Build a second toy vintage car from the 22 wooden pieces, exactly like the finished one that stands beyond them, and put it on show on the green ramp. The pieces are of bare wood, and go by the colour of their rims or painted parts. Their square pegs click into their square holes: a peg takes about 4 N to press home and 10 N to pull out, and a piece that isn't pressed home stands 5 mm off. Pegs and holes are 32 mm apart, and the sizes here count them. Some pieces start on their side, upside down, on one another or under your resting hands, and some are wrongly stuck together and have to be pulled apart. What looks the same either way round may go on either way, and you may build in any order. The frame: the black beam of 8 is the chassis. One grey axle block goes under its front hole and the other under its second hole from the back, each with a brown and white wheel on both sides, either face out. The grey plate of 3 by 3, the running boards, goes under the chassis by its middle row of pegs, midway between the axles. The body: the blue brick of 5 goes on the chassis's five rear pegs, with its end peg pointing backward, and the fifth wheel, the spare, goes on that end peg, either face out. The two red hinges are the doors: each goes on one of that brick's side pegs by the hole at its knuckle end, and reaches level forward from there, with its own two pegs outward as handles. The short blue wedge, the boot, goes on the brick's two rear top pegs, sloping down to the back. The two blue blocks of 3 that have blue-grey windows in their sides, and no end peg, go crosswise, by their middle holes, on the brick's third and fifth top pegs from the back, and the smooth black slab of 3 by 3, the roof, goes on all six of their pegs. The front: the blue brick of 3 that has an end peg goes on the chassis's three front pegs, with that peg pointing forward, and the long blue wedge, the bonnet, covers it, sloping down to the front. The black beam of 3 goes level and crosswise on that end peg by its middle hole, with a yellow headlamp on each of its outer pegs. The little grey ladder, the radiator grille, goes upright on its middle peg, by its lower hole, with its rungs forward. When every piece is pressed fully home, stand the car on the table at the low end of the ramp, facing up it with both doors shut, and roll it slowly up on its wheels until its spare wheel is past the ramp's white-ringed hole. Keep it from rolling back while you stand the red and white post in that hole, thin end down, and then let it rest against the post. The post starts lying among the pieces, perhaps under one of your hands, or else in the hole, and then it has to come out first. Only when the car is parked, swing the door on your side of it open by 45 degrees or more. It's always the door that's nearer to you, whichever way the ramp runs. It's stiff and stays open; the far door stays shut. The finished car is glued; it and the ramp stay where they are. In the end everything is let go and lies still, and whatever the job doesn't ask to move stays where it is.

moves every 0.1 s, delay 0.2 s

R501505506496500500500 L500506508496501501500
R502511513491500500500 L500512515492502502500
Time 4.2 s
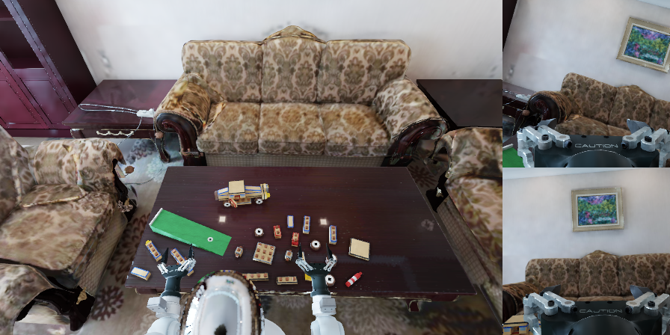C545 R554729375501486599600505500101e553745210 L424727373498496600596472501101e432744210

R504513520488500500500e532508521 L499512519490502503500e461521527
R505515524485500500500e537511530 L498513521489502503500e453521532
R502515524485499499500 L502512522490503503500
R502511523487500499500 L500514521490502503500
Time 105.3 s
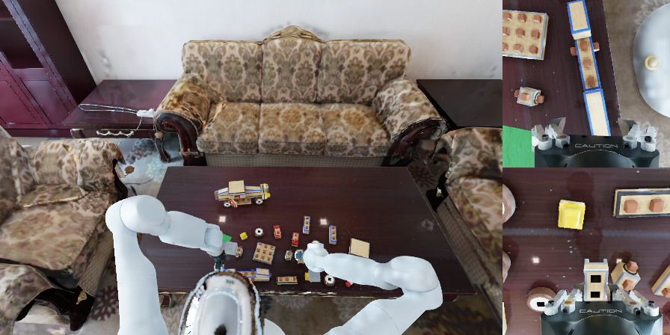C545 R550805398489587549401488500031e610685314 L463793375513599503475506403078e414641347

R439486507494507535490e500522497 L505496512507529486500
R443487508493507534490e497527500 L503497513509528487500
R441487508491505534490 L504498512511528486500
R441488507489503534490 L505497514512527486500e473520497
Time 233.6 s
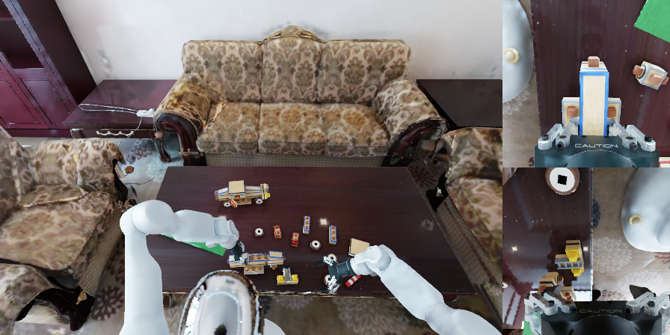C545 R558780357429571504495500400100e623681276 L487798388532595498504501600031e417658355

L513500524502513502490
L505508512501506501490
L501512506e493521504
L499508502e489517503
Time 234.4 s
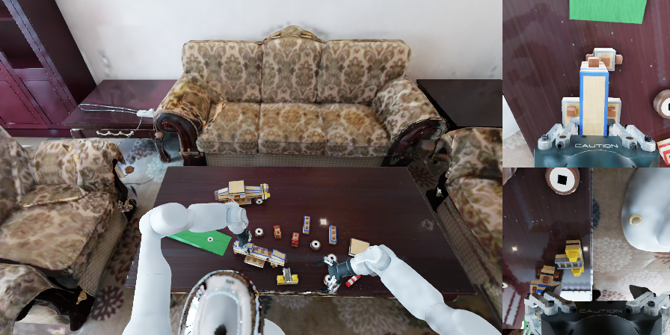C545 R558780357429571504495500400100e623681276 L491800399525597492531500595031e425667358

L502497501
L501498501
hold
hold
hold
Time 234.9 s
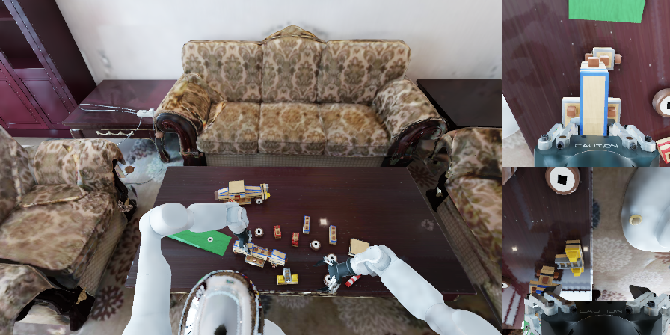C545 R558780357429571504495500400100e623681276 L491799400525597492531500595031e425667358

L499499505
L497498508
L497499509499501500490
L496501506e491513501
L497502505e488514501
L498501505
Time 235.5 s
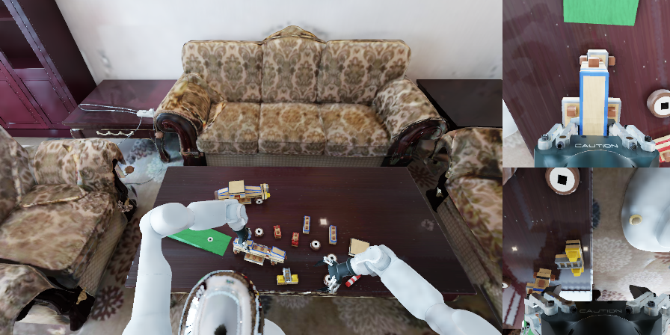C545 R558780357429571504495500400100e623681276 L491798402525596491532501595031e425668358

L498501506
L497502506
L498502503e495508500
Le495507500
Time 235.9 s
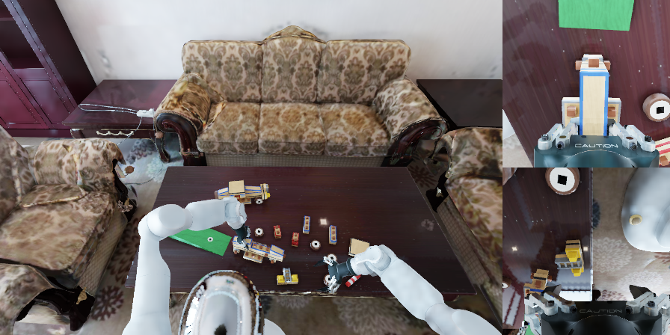C545 R558780357429571504495500400100e623681276 L490798405525596491532501595031e422671359

hold
hold
hold
hold
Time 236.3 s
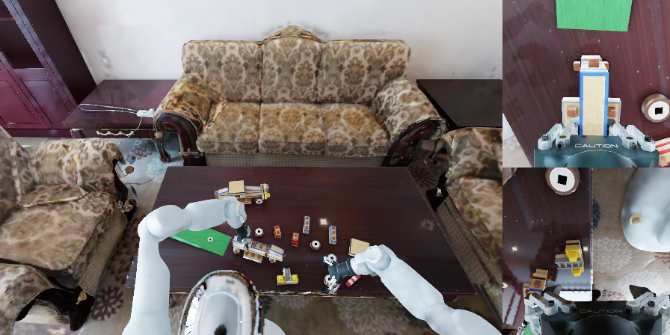C545 R558780357429571504495500400100e623681276 L490799405525596491532501595031e421673359

L499502499
L498502499500499499490
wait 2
L503500498
L503500499
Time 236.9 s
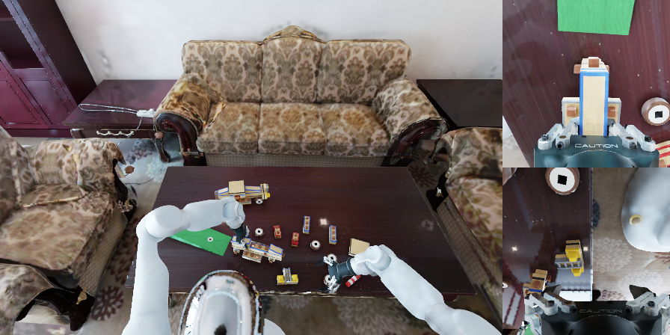C545 R558780357429571504495500400100e623681276 L488799405525596491531501595031e420673359

L502500499
hold
hold
hold
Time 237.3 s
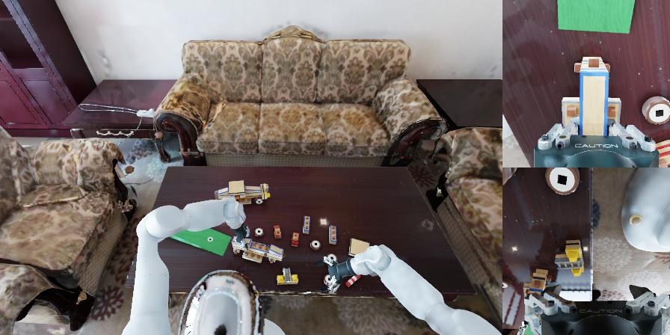C545 R558780357429571504495500400100e623681276 L489799405526596491531501595031e420673359

hold
L500501500
L500502499501500501490
L500502499
Le494507500
L499501501e493509500
L500502500
L499503500
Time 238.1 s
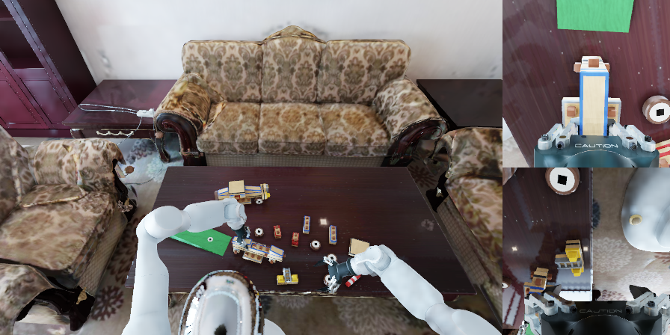C545 R558780357429571504495500400100e623681276 L489800405525597492531500595031e419674359

L499504501
L499504501
L498503500e496507500
L498503500e495506500
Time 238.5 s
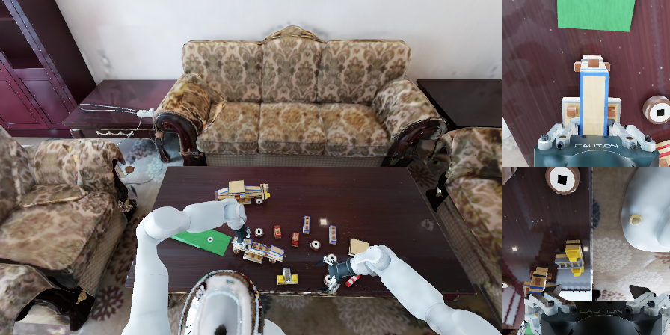C545 R558780357429571504495500400100e623681276 L490800405525596492531500595031e419675359

L498502499
L498502499
L498502500
L498502499
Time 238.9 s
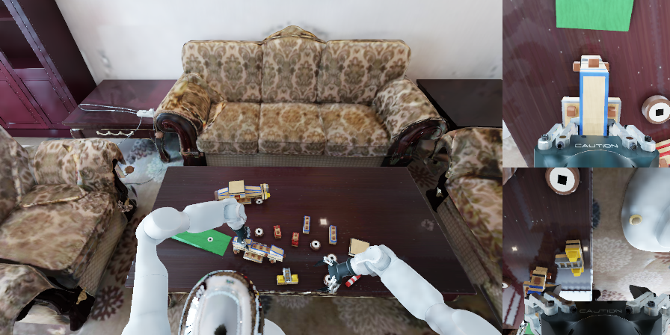C545 R558780357429571504495500400100e623681276 L490800405525596492531500595031e418676359

L498502499
L499502499
hold
hold
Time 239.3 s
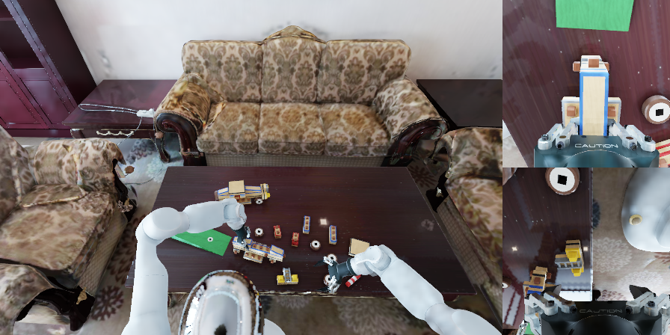C545 R558780357429571504495500400100e623681276 L490800405525596492531500595031e418677359

hold
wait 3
L501497502
L501497502
L501497502
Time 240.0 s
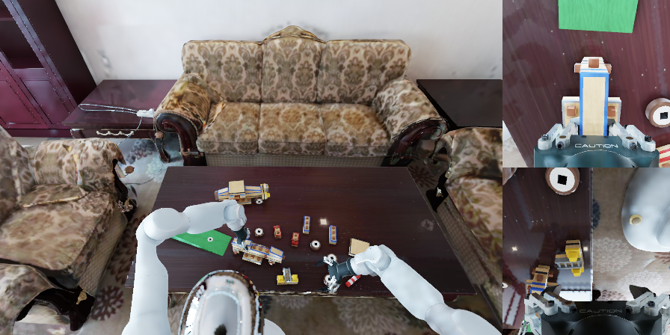C545 R558780357429571504495500400100e623681276 L489802404525597491531501595031e418677359

L501498502
L502498501
L503497501
L502495501501501499490
L500494501
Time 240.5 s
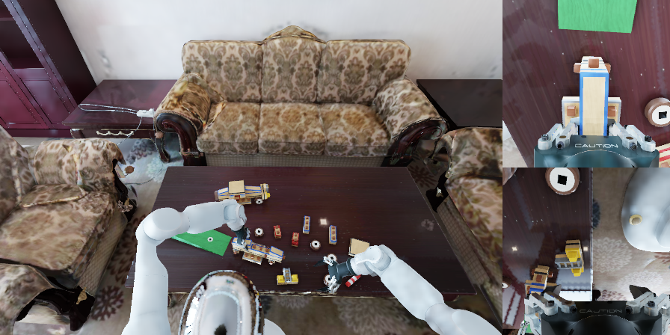C545 R558780357429571504495500400100e623681276 L489801405525597491531500595031e418677359

L499496499500501499490e491504499
L498498499e490507499
hold
L500501498
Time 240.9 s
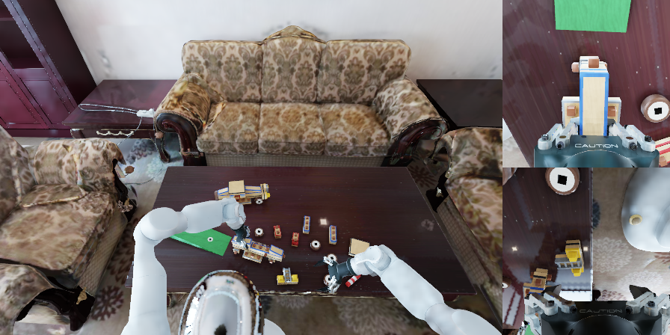C545 R558780357429571504495500400100e623681276 L489799405526596492532499595031e416677358

L501501498
L500502499
hold
hold
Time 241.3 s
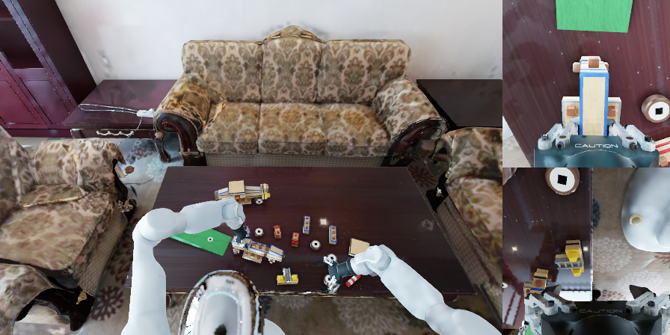C545 R558780357429571504495500400100e623681276 L489799405526596492532499595031e415678358

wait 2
L500500500499499498490
L501499499498499497490
L500501499
L501503500
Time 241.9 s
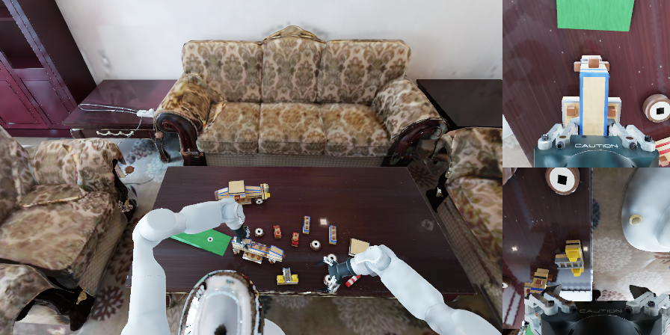C545 R558780357429571504495500400100e623681276 L489799405527596491532500595031e414678358

L501504500
L501504500
L501504500e497508500
L501503500e496509499
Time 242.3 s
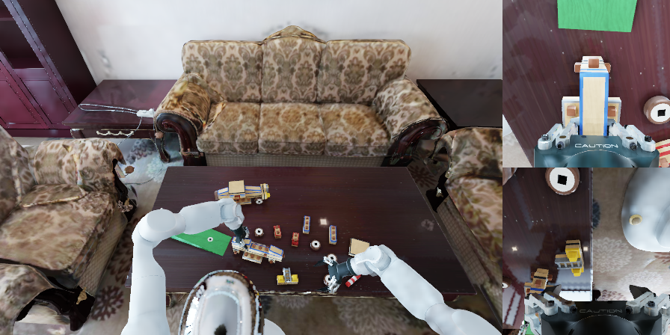C545 R558780357429571504495500400100e623681276 L489800405528595490531500595031e414680358

L501501500
hold
hold
hold
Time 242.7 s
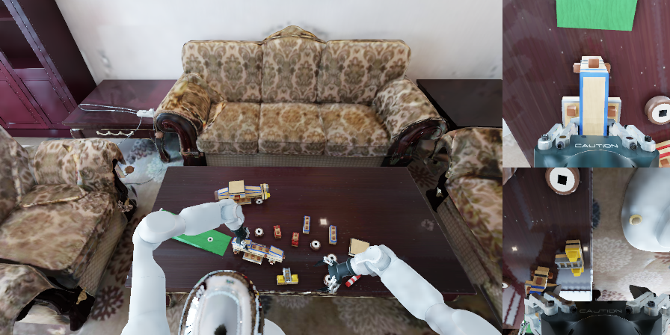C545 R558780357429571504495500400100e623681276 L489801405528595490532500595031e413682358

L499503498
L499505497
L498506497499500501490
L498507496
L498508496
L498508495
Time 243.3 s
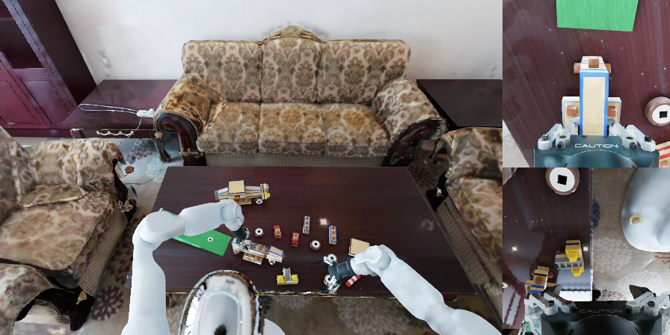C545 R558780357429571504495500400100e623681276 L489802405528595490531500595031e413682358

L498506496
L498505497e498507499
L498505497e498507499
L499505496
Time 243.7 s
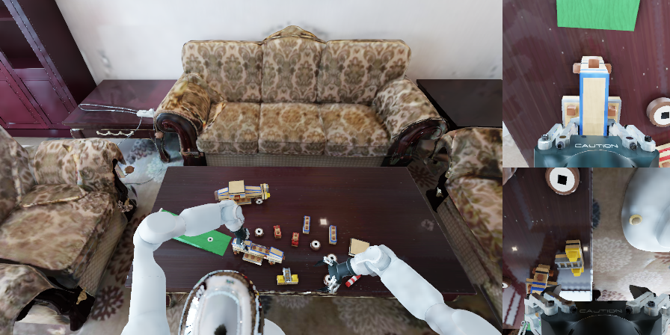C545 R558780357429571504495500400100e623681276 L489803404528595490531500595031e413683358

L498505496
L498505497
L498505497
L498505496
L498506496
L498507495
L497508495
L497509494
L497509494
L497508495
L497508495
L497508495
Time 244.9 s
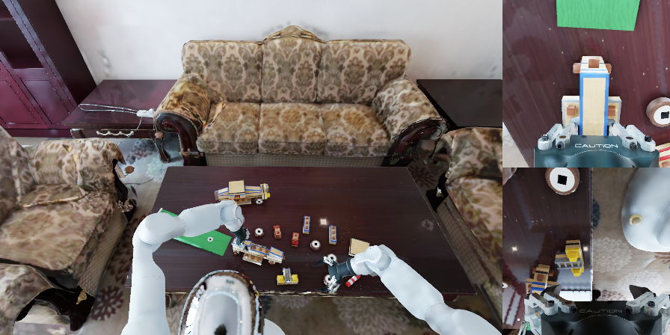C545 R558780357429571504495500400100e623681276 L489803404529595490531500595031e412684358

L497508495
L497509495
L497509495
L497508494
L498504497
L500500500500500500490
R505502505500500496469 L501490500499498499490
R510504510500500493469 L502480500499496498490
R511503515501499492478 L512476506497486492490
R514504517500499491494 L521478509494477487490
R516504519500499489500 L522482509491473485490
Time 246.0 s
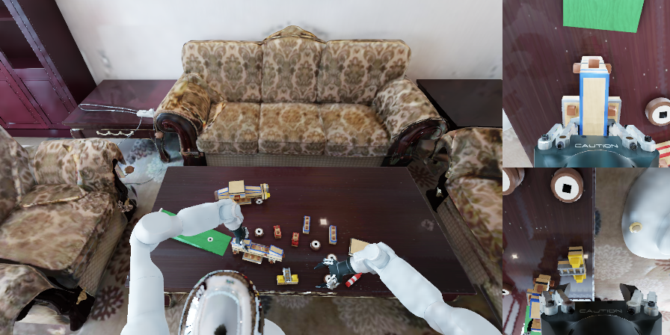C545 R560782359434575503495500400072e623681278 L490798405532594491525501597031e410683357

R518505521500499488500 L523482509491472483490
R521505524500499487500 L525479511490472482490
R524507527501499485500 L525479509488473482490
R531509535501499479500 L526479510486475482490
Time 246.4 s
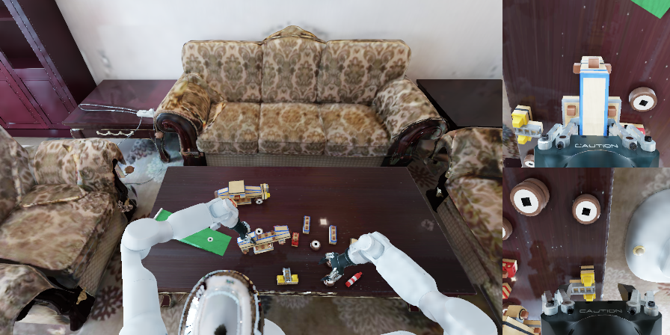C545 R568784366448585502496500400070e622681285 L499791409555584498485513598031e400690353

R537511541500499475500 L526479509485476481490
R536510542499498476500 L523480511486478482490
R536511538499498477500 L520481509486480483490
R527513528500499483500 L517484506490486487490
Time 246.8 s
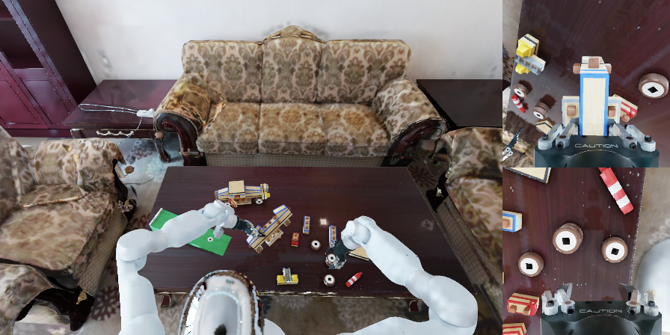C545 R581789380477597501499501400070e618679298 L509783414574567507457540581031e394701349

R518514519499500489500e484490530 L513488503494491490490
R511517509499500494500e487490522 L508492502497495494490e500498501
R507515504500500497500 L504496500e501491503
R504509500 L502497500
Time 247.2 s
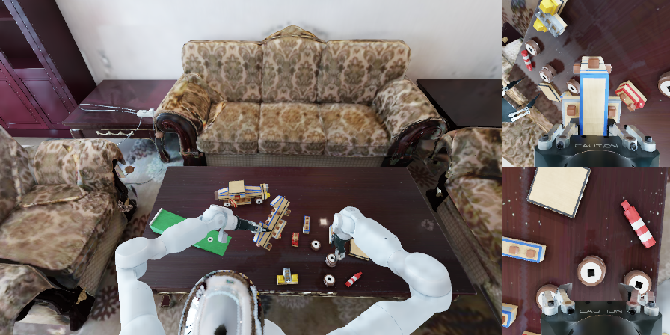C545 R590795391498600500501500400070e612678312 L514778417582555514451558565031e392707346

R501504499 L503497499
L503497499
L503497499
L502497499
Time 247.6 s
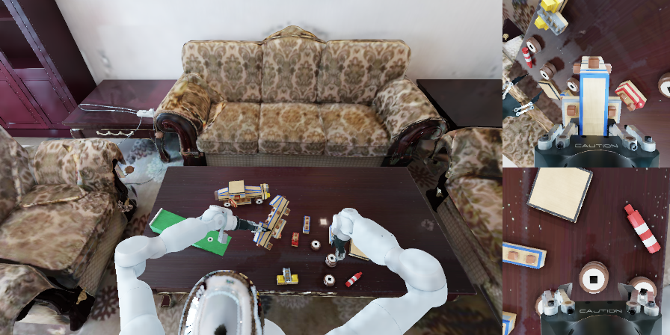C545 R592798391500600500500500400070e610677314 L514778417583555514450558564031e392706346

L502498499
hold
hold
hold
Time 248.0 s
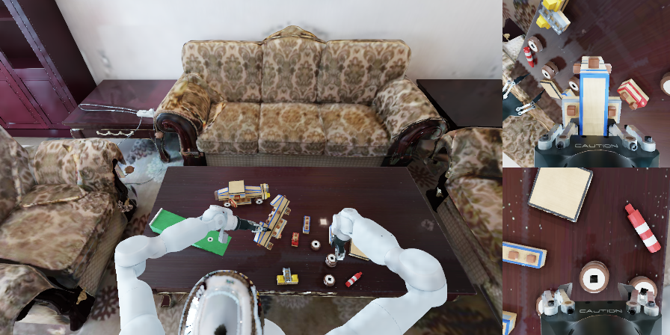C545 R592798391500600500500500400070e610677315 L515778417583554514451558565031e392706346

hold
R500509500
R500517501500498500500
R500514499
R501511499e492492511
R501511501e490489514
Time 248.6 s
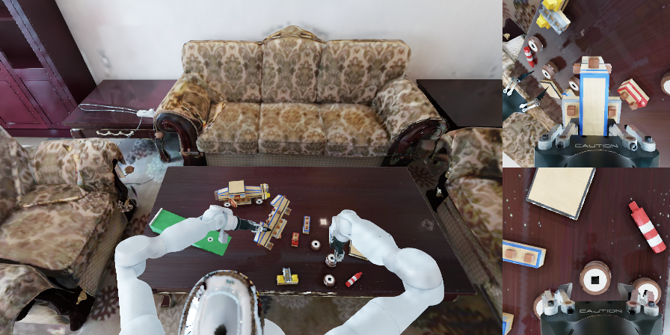C545 R591802391500600500502500400070e609678316 L515778417583554514451558565031e392706347

R503509500
R503507501
R501507500
R501508499e491492511
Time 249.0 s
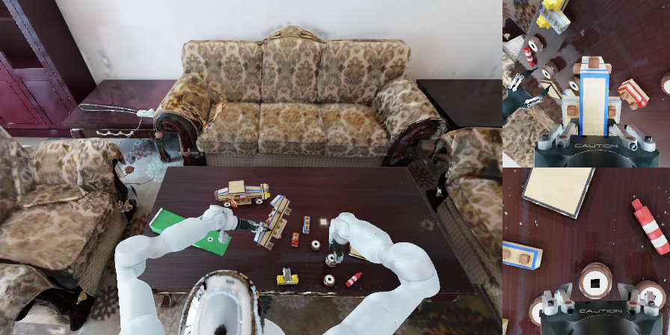C545 R591806392500600500502500400070e606676320 L515778417583554514451558565031e392706347

R500508500e489490513
R504505501
R503503501
R501502500500500500460
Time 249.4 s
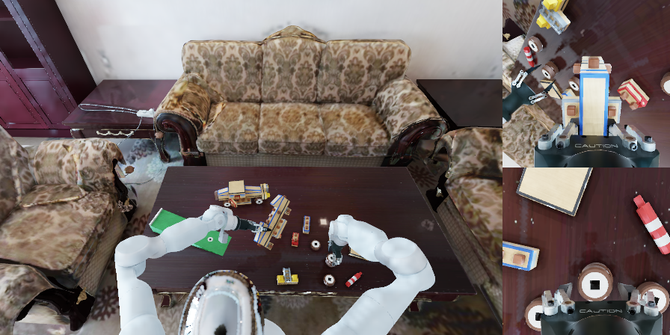C545 R591809391500600500502500400070e603675323 L515778417583554514451558565031e392706347

R500501500500500500460e497496504
R500500500500500500460e497496504
R500499500500499499460
R500499500500500500460
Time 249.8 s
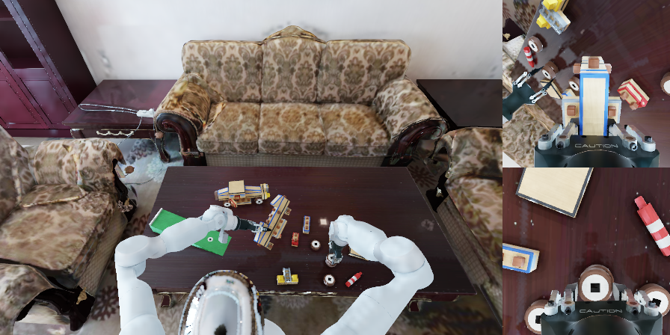C545 R591810391500600500502500400051e603675324 L515778417583554514451558565031e392706347

R500500500500500500460
hold
hold
hold
